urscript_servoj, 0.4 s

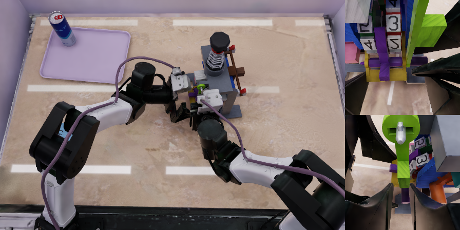R joints 46 98 36 47 34 10, 361 -66 93, 96 18 -24, 18 -98 -3, 25. L joints -30 122 69 25 50 21, 389 -44 60, 14 -94 -31, -99 -16 2, 85. Camera 1 -10 907, 37 3 -93, 2 -100 -2
servoj([0.8003, 1.7185, 0.6278, 0.8225, 0.5897, 0.1716]) # right
rq_move(181) # right
servoj([-0.5155, 2.1218, 1.1990, 0.4296, 0.8703, 0.3725]) # left
rq_move(1) # left

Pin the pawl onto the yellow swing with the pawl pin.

servoj([0.8004, 1.7188, 0.6051, 0.8010, 0.5837, 0.1715]) # right
rq_move(182) # right
servoj([-0.5008, 2.1213, 1.1944, 0.4366, 0.8645, 0.3838]) # left
rq_move(0) # left
